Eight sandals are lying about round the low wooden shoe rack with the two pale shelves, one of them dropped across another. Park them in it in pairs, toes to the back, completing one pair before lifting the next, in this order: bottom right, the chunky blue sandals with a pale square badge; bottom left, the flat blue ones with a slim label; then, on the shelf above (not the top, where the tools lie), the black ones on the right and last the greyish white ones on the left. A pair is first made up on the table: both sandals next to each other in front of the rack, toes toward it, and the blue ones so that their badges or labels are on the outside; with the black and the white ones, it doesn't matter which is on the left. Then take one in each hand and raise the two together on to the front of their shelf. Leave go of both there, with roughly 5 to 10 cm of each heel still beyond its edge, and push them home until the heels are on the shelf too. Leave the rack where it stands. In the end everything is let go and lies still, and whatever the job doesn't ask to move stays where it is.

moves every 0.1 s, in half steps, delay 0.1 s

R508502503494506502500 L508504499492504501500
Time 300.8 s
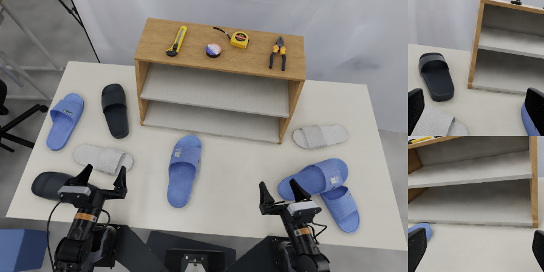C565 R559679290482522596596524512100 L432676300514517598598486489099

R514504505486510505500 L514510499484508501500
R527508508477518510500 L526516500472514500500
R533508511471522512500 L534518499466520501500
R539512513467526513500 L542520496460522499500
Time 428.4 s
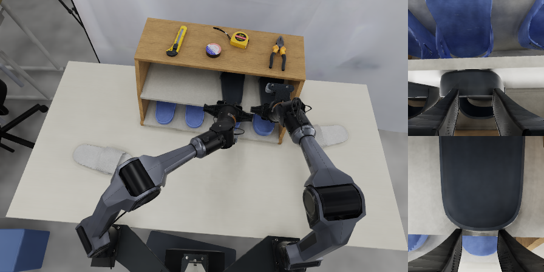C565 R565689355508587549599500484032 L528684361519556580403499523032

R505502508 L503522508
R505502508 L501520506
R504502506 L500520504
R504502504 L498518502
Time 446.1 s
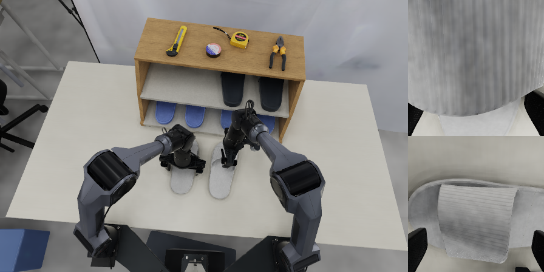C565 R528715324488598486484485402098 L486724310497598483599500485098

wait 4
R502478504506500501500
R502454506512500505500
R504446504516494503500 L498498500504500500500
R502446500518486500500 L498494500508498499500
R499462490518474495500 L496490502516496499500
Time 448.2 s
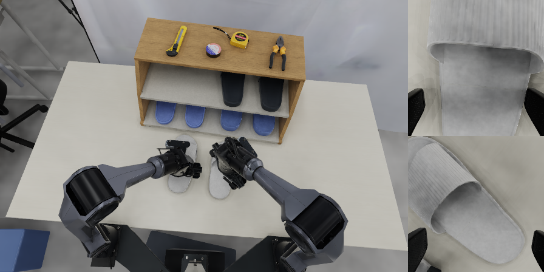C565 R526705305510599509552503414098 L483722311497598518600505492098

R485490467517450491500 L507484509521502492500
R485488465517450491500 L507486509519502492500
R483488465517452491500 L509488509519502492500
R481490467517452491500 L511490509519504492500
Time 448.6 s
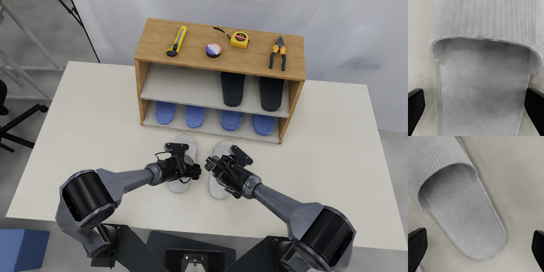C565 R525705298513597518572503431098 L483722311499596527600503492098

R481490467517450491500 L513490509517504493500
R479490468517450493500 L517492509517506493500
R480490472517454493500 L517492509515506493500
R480492482514464497500 L515492507512504495500
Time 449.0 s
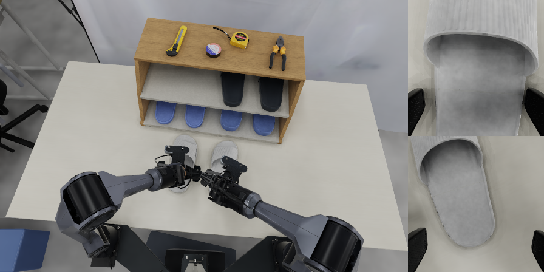C565 R523705291514595528587501452098 L484723312502594535599501490098

R481492486512470499500 L511494507508504497500
R483492487512472499500 L508498505508504497500
R483492487510474499500 L508500505506504499500
R483492491510476501500 L506502503506504499500
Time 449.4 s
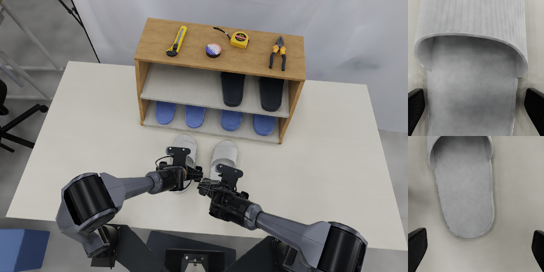C565 R522705288513593534594500465099 L486723312505592539599500488098

R483492491508478501500 L506502503506504499500
R483492489510476501500 L506502503506502499500
R483492487508476499500 L504504504
R483492493508482501500 L502502504
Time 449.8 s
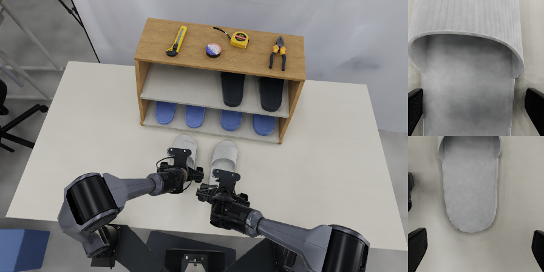C565 R521705286511592538597499475099 L487724312506591541599499487098

R486492499506488503500
R488492503504494504500
R488492503504494506500
R488492503504496506500
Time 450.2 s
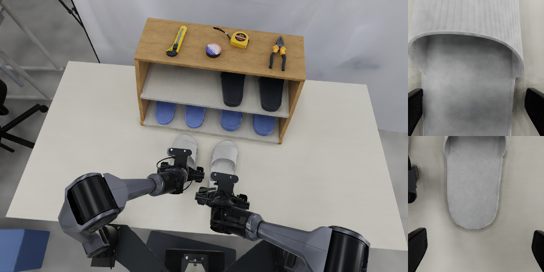C565 R520705285510591539598498480099 L487724312506591542599499487098

R488492503502496506500
R492492501502496504500
R494494501
R496496500
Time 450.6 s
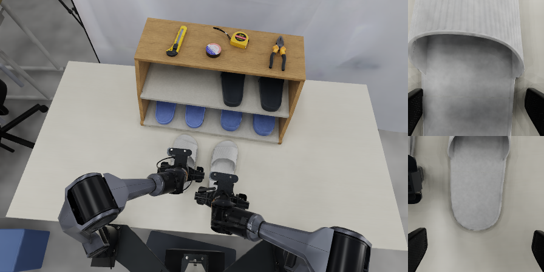C565 R519704285508591541598500481099 L487724312506591542599499487098

hold
hold
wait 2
R499520512 L498504500500504502500
R500542524502500500500 L496504502
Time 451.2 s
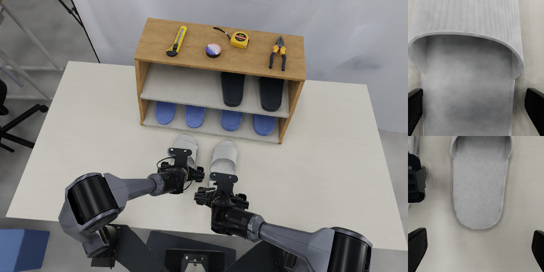C565 R519704285508591541598500482099 L487724313507590542599499487098

R505568532 L494506502500506502500
R509584531 L488508503500506502500
R510568523 L490508501498506502500
R510562521 L488508499
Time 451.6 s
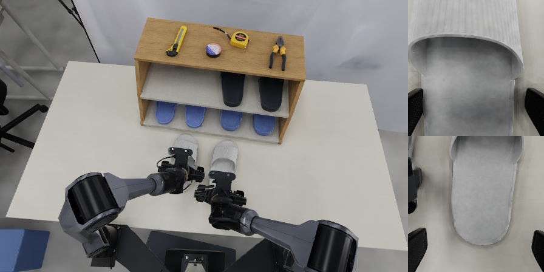C565 R518713290506590542599501484099 L488724313508590543599499484098

R512562523 L486508497
R514562523 L486508497
R514556519496504498500 L486508497
R511538511 L486508497
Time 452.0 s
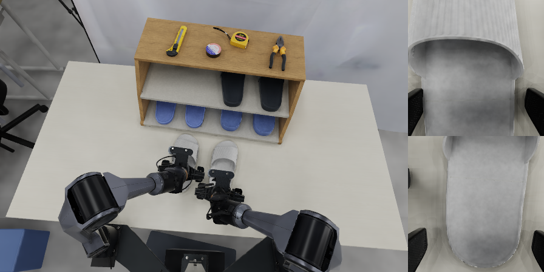C565 R519721293506590543599501484099 L488724314509590543598499482098

R510524503 L486508495
R510514499 L486508495
R510512499 L486508495
R512510499 L486508495
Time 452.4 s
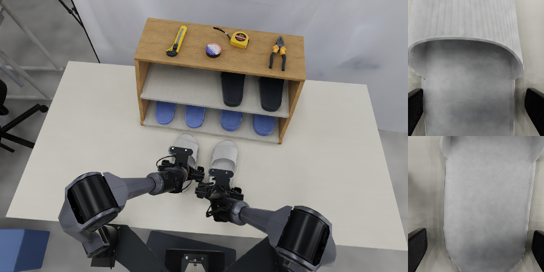C565 R519724294505591542599502484099 L488724314509590543598499482098

R512510499 L486508495
R510508499498504498460 L486508495498498504460
R508506499500502498460 L486508495498498504460
R502504498500502500460 L484508497498498504460
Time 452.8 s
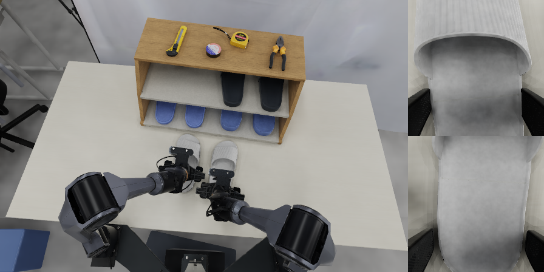C565 R520725294507591541598500483079 L489724313510590542598498481084

R500504498500500500460 L482506498498498504460
R498504498498500500460 L484506497498498504460
R498504496498498500460 L486504499498498504460
R498482498 L486484499
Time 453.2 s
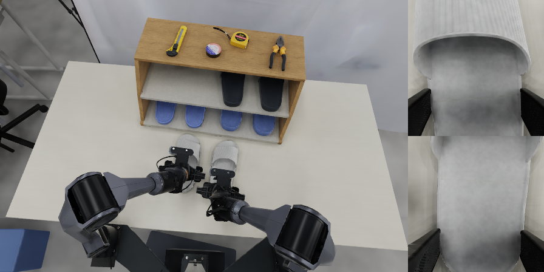C565 R520725295507591542598500482072 L489724313510590542598497481083

R498462498 L484462499
R491428507502500500490 L476428506502496504490
R481398518506502501490 L477398514506494499490
R467376533510500501490 L477370532509496493490
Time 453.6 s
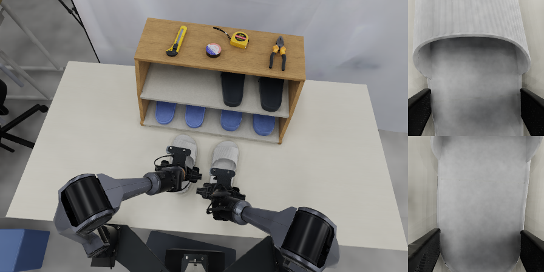C565 R519718294508591541598500482072 L483719312504591540598504482083

R459370538510498501490 L478358544511498489490
R453370542508498499490 L470358551509498489490
R451372542 L464360553507498491490
R453384538 L464372547505498492490
